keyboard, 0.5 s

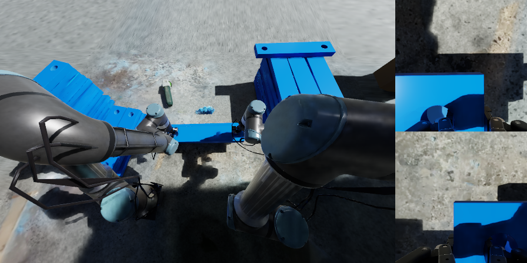R 245 829 344, -1 100 0, -100 -1 1, 38. L -228 830 344, 1 100 0, -100 1 1, 39. Camera 968, -4 91 40, 100 5 0

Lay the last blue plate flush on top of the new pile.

R> f1 w18 q1 x38 L> a1 f2 w18 x39
